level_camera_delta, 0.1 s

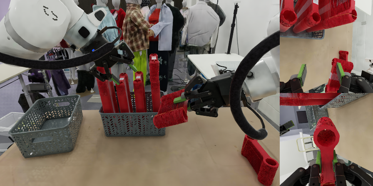R 105 245 432, -84 45 29, 44 89 -9, 18. L -55 182 529, 54 78 32, 82 -57 0, 63. Camera 507, -2 42 91, 100 5 0

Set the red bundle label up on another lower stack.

R459473501507505527482 L480507481498499472499
